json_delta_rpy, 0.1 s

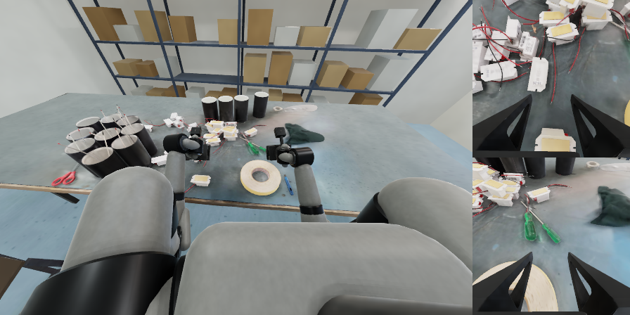R 555 -125 88, 78 12 -62, 15 -99 0, 60. L 524 234 85, 59 -1 -80, -1 -100 1, 67. Base. Camera 64 61 547, 69 0 -72, 0 -100 1

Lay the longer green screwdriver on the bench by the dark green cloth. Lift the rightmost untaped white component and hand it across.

{"right": {"grip": 0.67}, "left": {"grip": 0.76}, "base": {"forward": 4.5, "left": -2.2, "turn_left": 0.0}}
